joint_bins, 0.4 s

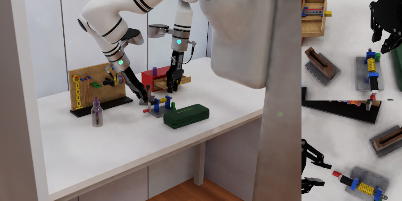R joints 72 103 -137 -70 -109 -73 227, 315 2 91, 2 15 -99, 33 -93 -14, 27. L joints -39 -95 108 61 99 77 -104, 340 120 83, -4 -50 -86, -100 7 1, 26. Camera -631 852 578, 72 -57 -39, -62 -78 0

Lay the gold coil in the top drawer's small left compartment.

106 112 127 110 133 149 65 107 128 128 128 128 127 128 129 100
